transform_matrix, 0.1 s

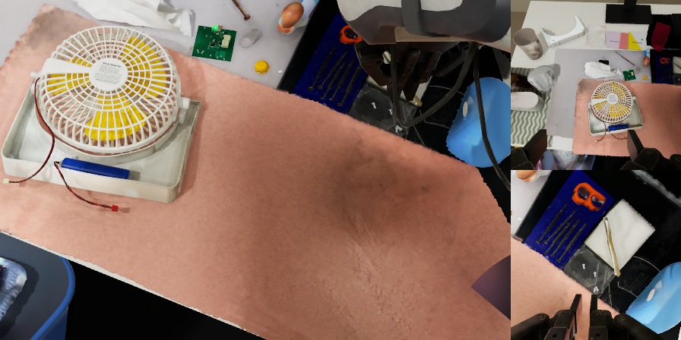R 566 -17 77, -2 2 -100, 52 -85 -3, 13. L 348 363 398, 50 0 -87, 1 -100 0, 88. Camera -3 2 860, 47 11 -88, 31 -95 4
right matrix: 0.852 0.524 -0.015 0.566 0.524 -0.851 0.021 -0.017 -0.002 -0.026 -1.000 0.077; gripper: 0.013
left matrix: 0.867 0.005 0.498 0.348 0.005 -1.000 0.002 0.363 0.498 0.001 -0.867 0.398; gripper: 0.088

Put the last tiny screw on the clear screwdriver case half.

right matrix: 0.850 0.527 -0.001 0.554 0.527 -0.850 0.003 -0.030 0.000 -0.003 -1.000 0.088
